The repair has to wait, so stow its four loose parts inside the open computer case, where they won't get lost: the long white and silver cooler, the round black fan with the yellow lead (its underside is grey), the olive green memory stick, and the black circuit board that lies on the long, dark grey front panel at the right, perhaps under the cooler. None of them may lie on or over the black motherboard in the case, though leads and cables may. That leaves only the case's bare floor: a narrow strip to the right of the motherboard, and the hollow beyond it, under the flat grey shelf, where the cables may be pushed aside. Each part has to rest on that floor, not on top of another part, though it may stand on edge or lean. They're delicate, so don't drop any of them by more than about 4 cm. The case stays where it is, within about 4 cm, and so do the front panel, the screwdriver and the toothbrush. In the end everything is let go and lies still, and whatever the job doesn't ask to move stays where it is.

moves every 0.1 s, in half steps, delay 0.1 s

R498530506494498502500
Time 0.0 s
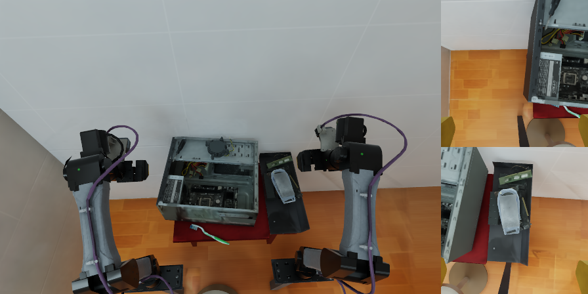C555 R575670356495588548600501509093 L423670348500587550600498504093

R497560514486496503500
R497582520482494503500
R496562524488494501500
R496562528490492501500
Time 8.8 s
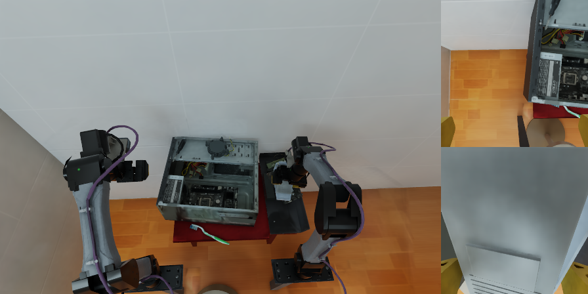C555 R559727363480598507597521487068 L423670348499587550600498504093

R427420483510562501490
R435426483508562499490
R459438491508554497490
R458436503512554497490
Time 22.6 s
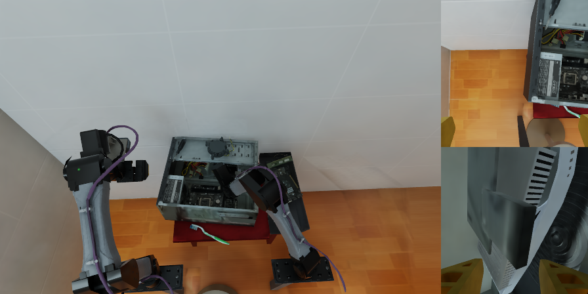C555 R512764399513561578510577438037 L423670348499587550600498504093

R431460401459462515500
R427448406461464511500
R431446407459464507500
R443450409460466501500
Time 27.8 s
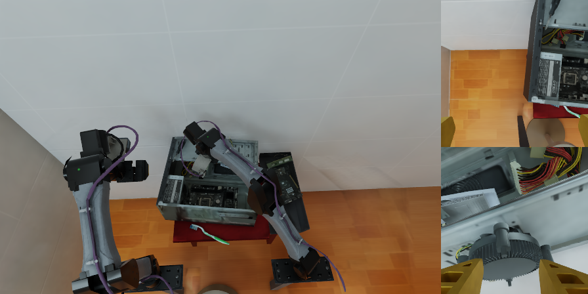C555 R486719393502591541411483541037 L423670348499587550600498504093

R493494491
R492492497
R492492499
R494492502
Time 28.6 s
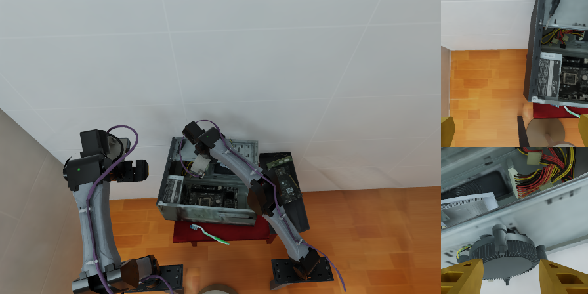C555 R485717392500591541410482540037 L423670348499587550600498504093

R502508500
R502508500
R502508502
R502508500
R502508500
R500508500
R502508500
R500508500
R500506500
R500504500
hold
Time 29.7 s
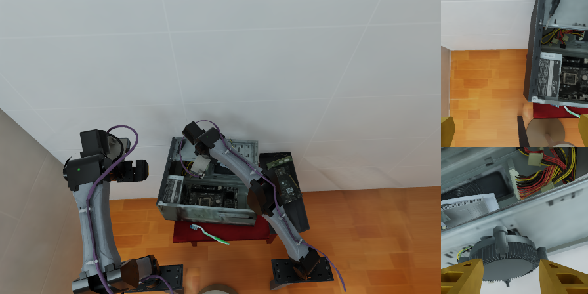C555 R485718392501591540410483541037 L423670348499587550600498504093

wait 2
R504516504
R508528507498500498500
R505524508
R499506518504500504500
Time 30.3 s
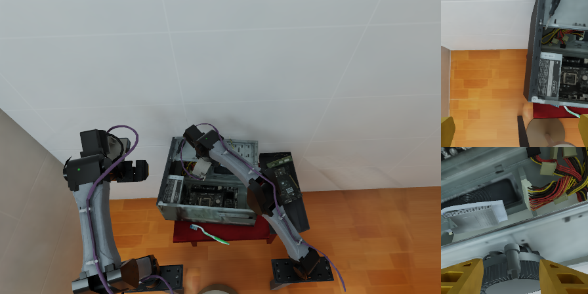C555 R486723390505593537410488541037 L423670348499587550600498504093

R496504522504500504500
R501508520
R503508520502500500500
R502504522502500502500
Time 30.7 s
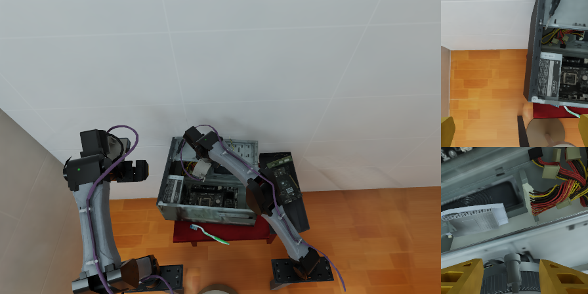C555 R486726390505593536409489541037 L423670348499587550600498504093

R504502526500500502500
R506498529
R506492525502500502500
R509488513
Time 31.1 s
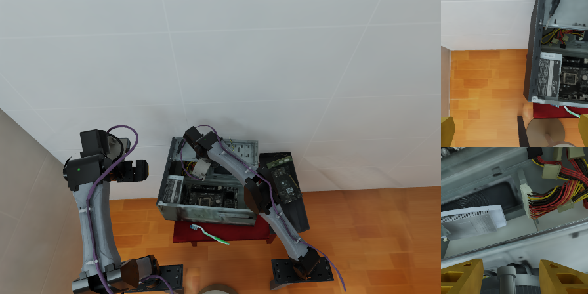C555 R486729393506593536410489542037 L423670348499587550600498504093

R505484510
R506484506
R508484507
R508486505
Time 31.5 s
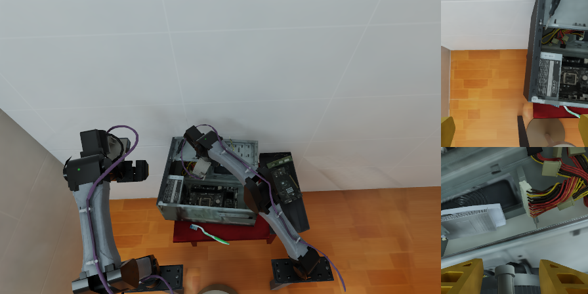C555 R486728394505593536410489541037 L423670348499587550600498504093

R508488505
R506494502
R504494502
R500496500
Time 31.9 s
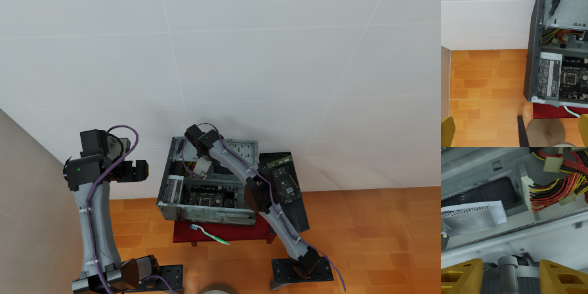C555 R487727394505593536410489541037 L423670348499587550600498504093

hold
hold
hold
R498500500500500500468
R498500500500500500468
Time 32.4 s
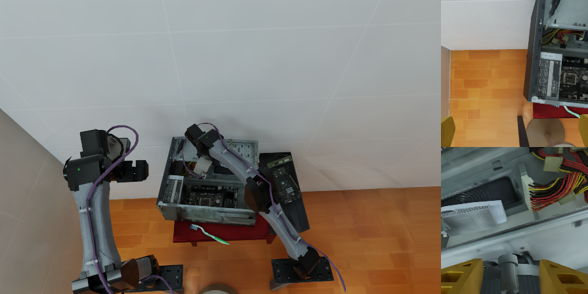C555 R487727394505593536410489541020 L423670348499587550600498504093

R500498500500500500486
R498500502500500500493
R498500502502500500493
R500500502502500500493
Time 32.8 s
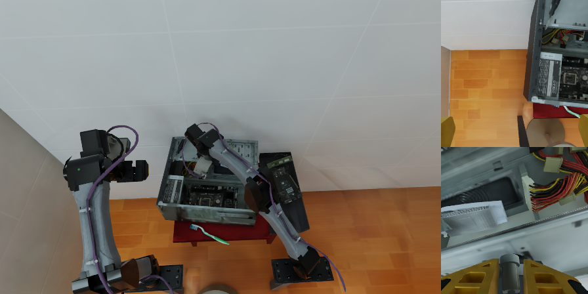C555 R487727394505593536409489541013 L423670348499587550600498504093

R499480490504500502490
R497458480506500504490
R500450452508512505490
R505444428510524507490
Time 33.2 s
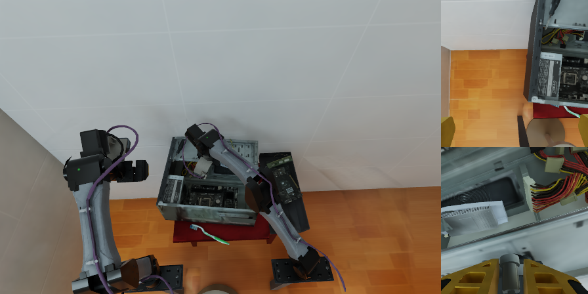C555 R488727393506594535410491542013 L423670348499587550600498504093

R500440426513528509490
R492436423517536513490
R493434429519544513490
R500432448521542514490
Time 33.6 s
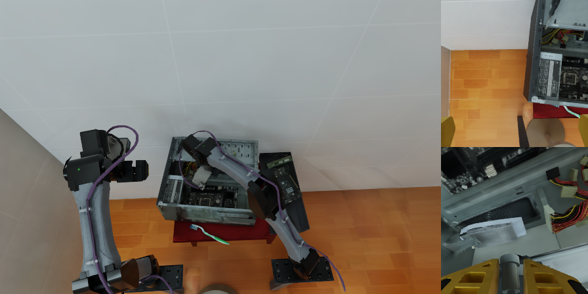C555 R488727377511595530415493552013 L423670348499587550600498504093

R504436452517546515490
R512440449509552517490
R516456447503556516490
R516470443495556518490
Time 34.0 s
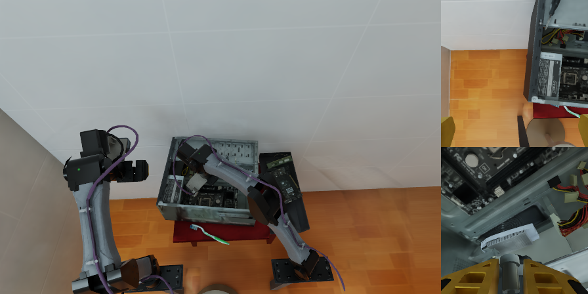C555 R487726370513595529428489569013 L423670348499587550600498504093

R513498457493550518490
R510522473491544517490
R505518486495534518490
R495524508503526518490
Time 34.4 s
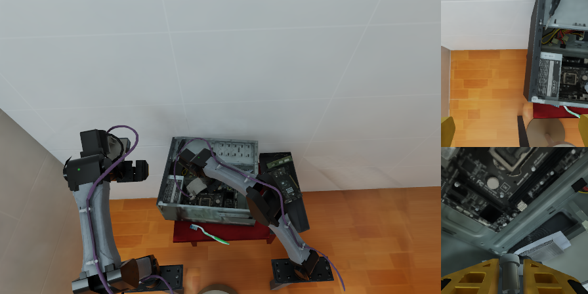C555 R489733363515597517443494582013 L423670348499587549600498504093

R492528521507522517490
R494532530507518515490
R494526526507514513490
R494528526510508507490
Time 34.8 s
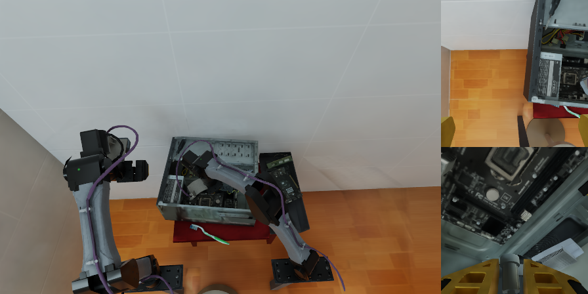C555 R489737365511598517450491586013 L423670348499587549600498504093

R496532524510502503490
R498532524510500501490
R500528524510498499490
R502522524512496499490
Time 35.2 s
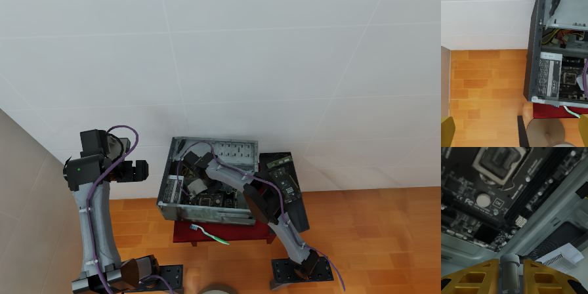C555 R488742367510598518450489586013 L423670348499587549600498504093

R504518526512496497490
R506516527512494497490
R508516529514494495490
R508512527514496495490
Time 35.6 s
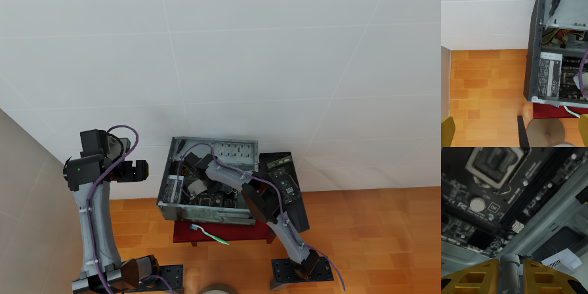C555 R488744368509598519448488585013 L423670348499587549600498504093

R510508523512498495490
R509504519510500495490
R511502517510500495490
R511502517510500495490
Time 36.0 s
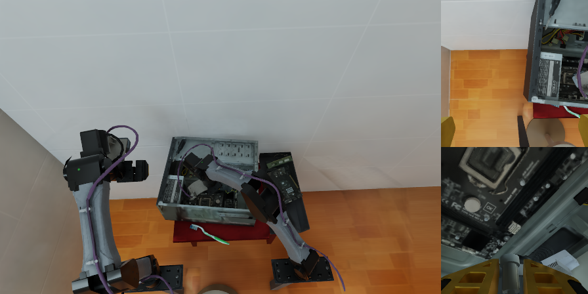C555 R488745369509598520447488584013 L423670348499587549600498504093

R511500517510500495490
R509500515508500497490
R505498512506500498490
R501498508
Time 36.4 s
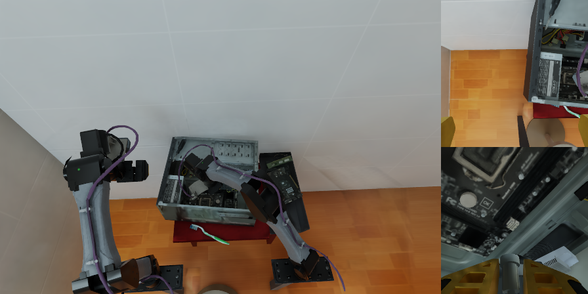C555 R489746370511597523447486583013 L423670348499587549600498504093

R500496504
hold
hold
hold
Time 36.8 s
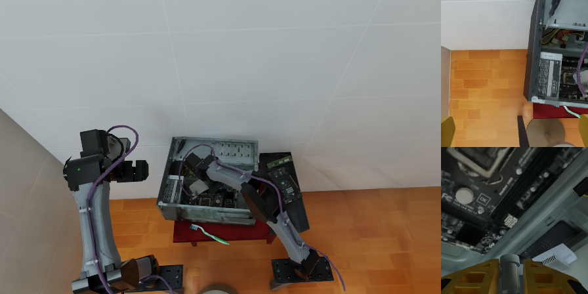C555 R489746371511596524446486583013 L423670348499587549600498504093

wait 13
R499510510504496496490
R499524520511490493490
R502536530519482487490
R505546534526474480490
R505552538528472476490
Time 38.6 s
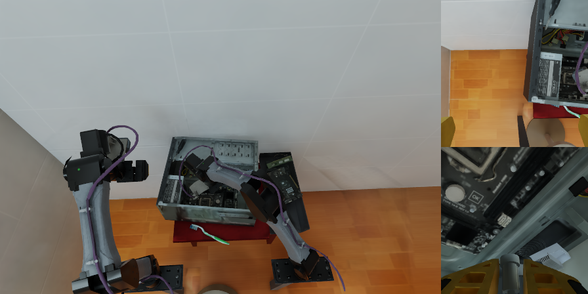C555 R490748374512595530441483579013 L423670348499587549600498504093

R501552542530470474490
R493552544524476476490
R489552541518482475490
R483544535509492481490
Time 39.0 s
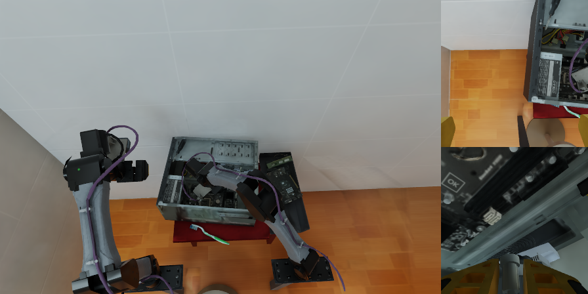C555 R492756378518590540430483570013 L423670348499587549600498504093

R477530534503500486490
R478518528499504492490
R487516519493508491490
R506520504489508489490
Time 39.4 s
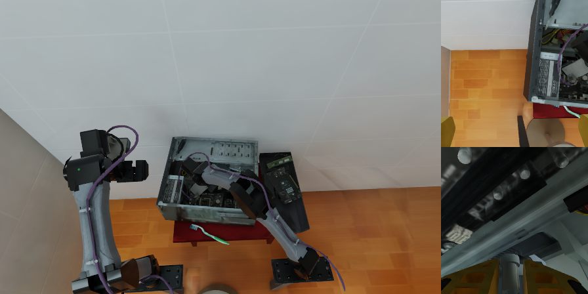C555 R485759385518589542429482568013 L423670348499587549600498504093

R510528495485508489490
R515532489481510491490
R513530491482512493490
R513532493482512495490
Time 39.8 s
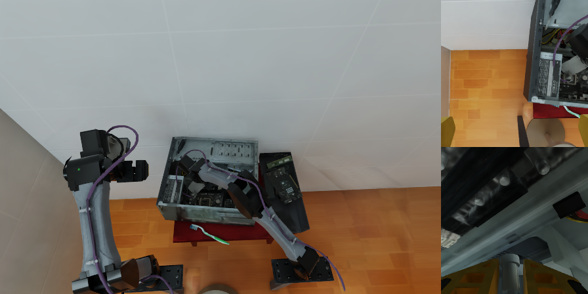C555 R484761386521590538430486570013 L423670348499587549600498504093

R515532491482514497490
R515530489484512497490
R515526487486510497490
R515520487488508495490
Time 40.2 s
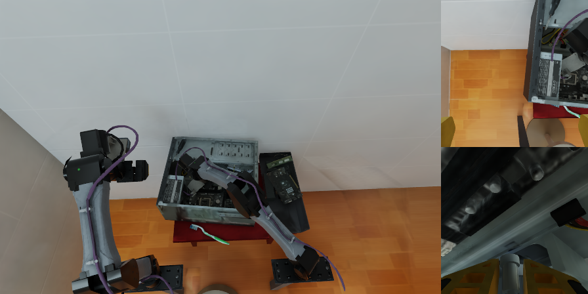C555 R484762386521592534432489573013 L423670348499587549600498504093

R513518489490506495490
R511518489492506495490
R513518489492506495490
R511516491494506496490
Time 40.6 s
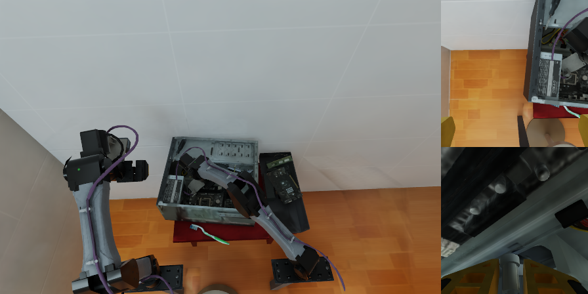C555 R484763386522592532433490573013 L423670348499587549600498504093

R511514491494504498490
R511514491494504498490
R511514491494502498490
R511514491494502498490
